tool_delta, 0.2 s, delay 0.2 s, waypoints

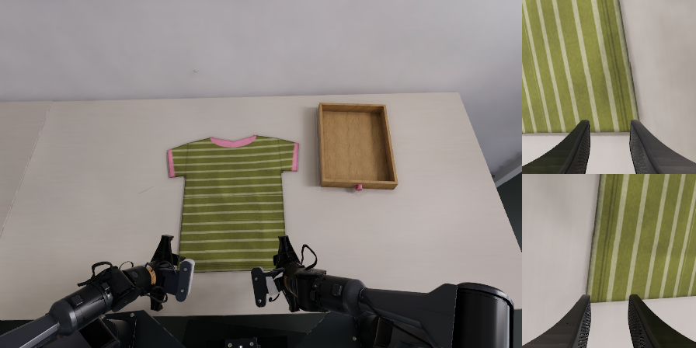R 36 815 163, -21 91 36, -14 -39 91, 29. L -213 812 164, 26 89 36, -14 41 -90, 30. Camera 887, -1 89 46, 100 1 0

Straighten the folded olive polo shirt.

R501495498503500505501 L501505498501500500501
